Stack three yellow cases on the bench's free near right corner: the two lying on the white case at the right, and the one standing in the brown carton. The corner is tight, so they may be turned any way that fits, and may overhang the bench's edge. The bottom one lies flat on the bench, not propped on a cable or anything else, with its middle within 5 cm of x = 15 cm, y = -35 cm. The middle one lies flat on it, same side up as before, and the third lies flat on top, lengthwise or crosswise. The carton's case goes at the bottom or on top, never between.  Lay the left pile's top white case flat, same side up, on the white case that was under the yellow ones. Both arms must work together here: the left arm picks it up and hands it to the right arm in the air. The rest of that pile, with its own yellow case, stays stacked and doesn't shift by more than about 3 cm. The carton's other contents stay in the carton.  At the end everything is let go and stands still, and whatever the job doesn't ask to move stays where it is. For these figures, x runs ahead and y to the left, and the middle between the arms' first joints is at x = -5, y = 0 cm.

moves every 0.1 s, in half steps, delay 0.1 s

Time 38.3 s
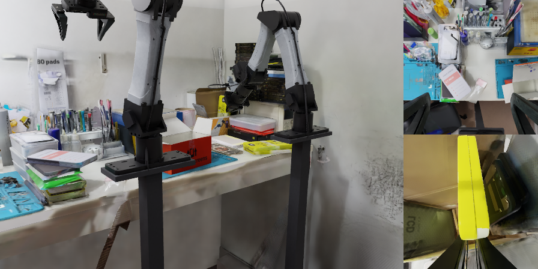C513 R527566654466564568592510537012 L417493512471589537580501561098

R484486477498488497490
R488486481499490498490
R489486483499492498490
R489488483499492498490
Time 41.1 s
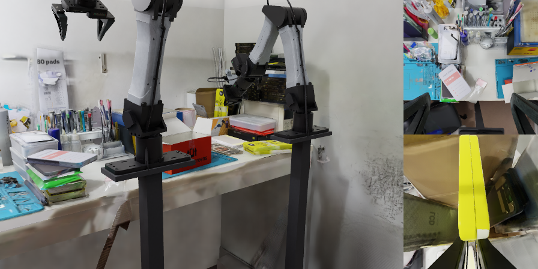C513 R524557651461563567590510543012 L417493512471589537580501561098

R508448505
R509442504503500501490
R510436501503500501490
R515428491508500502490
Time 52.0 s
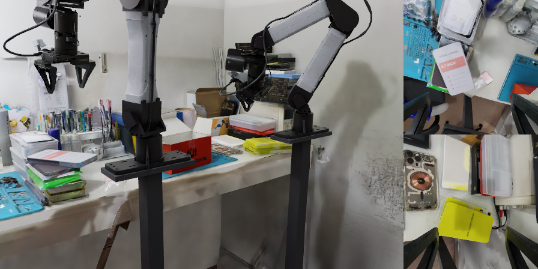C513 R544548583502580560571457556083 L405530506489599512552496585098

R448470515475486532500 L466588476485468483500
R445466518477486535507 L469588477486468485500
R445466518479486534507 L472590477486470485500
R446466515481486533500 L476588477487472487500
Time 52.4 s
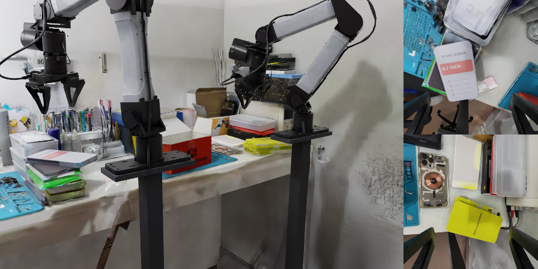C513 R543546584493588547573473562092 L400543503496600505539497592098

R448468515487488529500 L483566480489478490500
R451468516490488530506 L488558481491484494500
R454468517493490528506 L492550484493490497500
R456466520495492526500 L497552483495492496500
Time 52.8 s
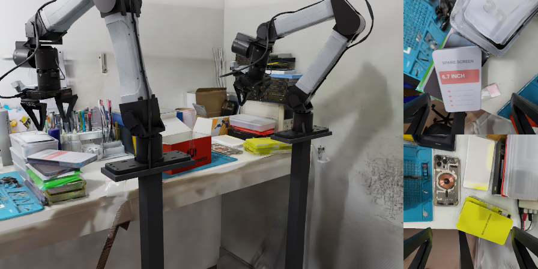C513 R541545584485592536573486567097 L396552502498600503532498595098

R455464523497492525500 L499550484494494494500
R460466522500494523500 L501542486494496494500
R463470523501494521500 L502536487495496496500
R464474522502496518500 L503532486495496496500
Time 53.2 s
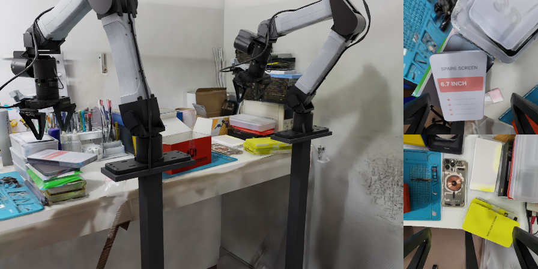C513 R539544584479593532573493568097 L395557502499600502531498595098

R465472524503496517500 L505532485494496494500
R467472523503498517500 L505532485494496494500
R468474524503498517500 L507534484494496494500
R470474523505498516500 L509528485494498494500
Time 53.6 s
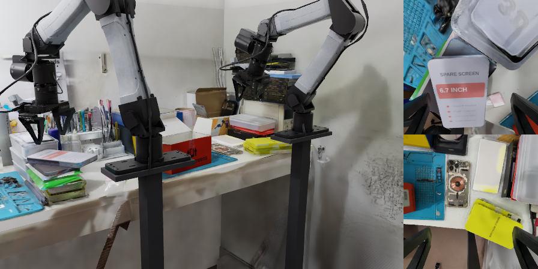C513 R538543585476593528572498569097 L394561501498600503530498595098

R473476524506498513500 L509520485494498494500
R473476524507498512500 L510516486494498494500
R474476523509500511500 L510514486493498493500
R474478523509500511500 L512514485493498493500
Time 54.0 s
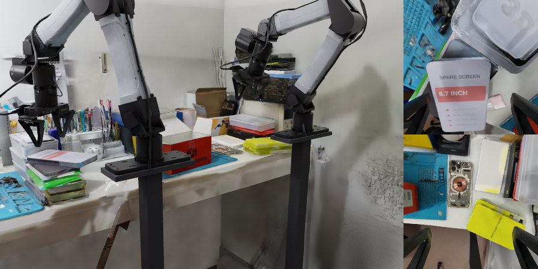C513 R537542585474593527572500569097 L394561501498600503530498595098

R478480521509500511500 L512514485493498493500
R483486518507500507500 L509510488494498494500
R490492511505500504500 L508506490495498496500
R494496506 L509504492
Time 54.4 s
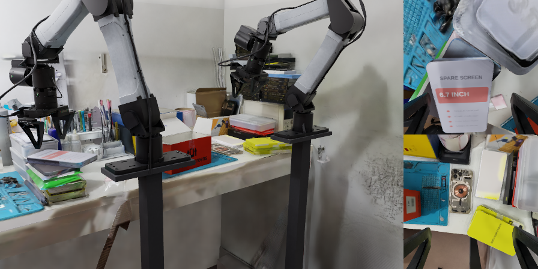C513 R535540587471591530572500570097 L394563500499600501530499596098

L509502495
L505502497
hold
hold
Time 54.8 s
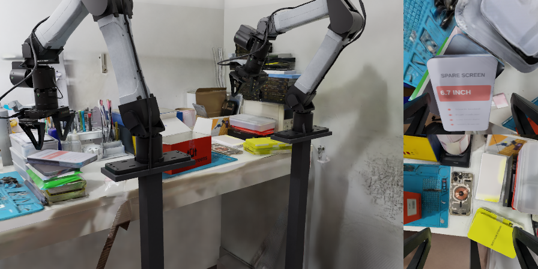C513 R534540588470590531572500570097 L395563500501600500529500596098

hold
L496510493
L493520485
L494520487
L492522491
L490520499503504505500
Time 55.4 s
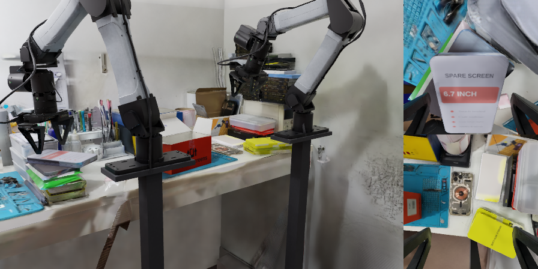C513 R534540588470590531572500570097 L396566497503600499527501596098

L489516502503504505500
L489516502503504505500
L489514505503506505500
L490516504502506503500
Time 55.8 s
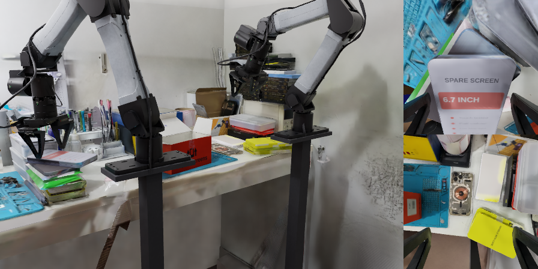C513 R534540588470590531572500570097 L396569496502600499526500596098

L493516504502506503500
L493518504502504503500
L495516503502504503500
L493512504503504505500
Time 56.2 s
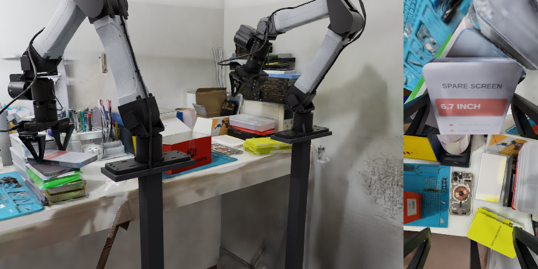C513 R534540587470590531572500570097 L396572496503600499527500596098

L493506504503504505500
L491502505503504505500
L490498506502504503500
L491498505502504503500
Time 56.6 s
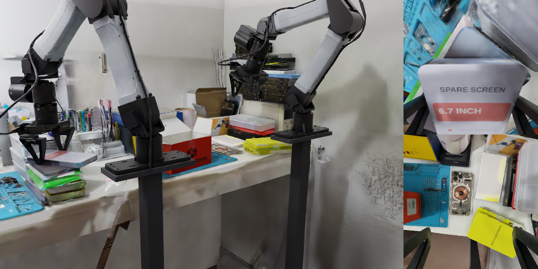C513 R535540587470591530572500570097 L396573496502600499527500596098

L491498505502504503500
L491498505502504503500
L493498504
L495498503
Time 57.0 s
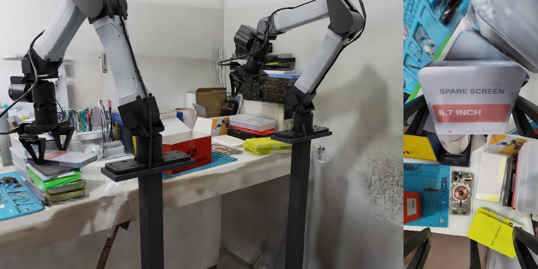C513 R535540587470591530572500570097 L396573496501600499528500596098

L497498502
L497498502
hold
hold
